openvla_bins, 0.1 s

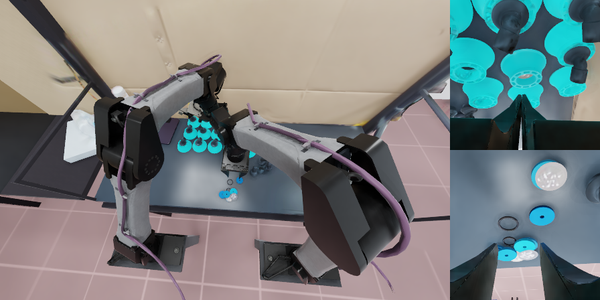R 33 85 557, 4 44 90, 99 12 -11, 37. L 6 -100 618, 19 34 92, 24 -92 30, 0. Camera 587, -3 -46 -89

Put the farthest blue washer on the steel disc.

129 128 127 128 137 146 110 128 128 128 128 128 128 0
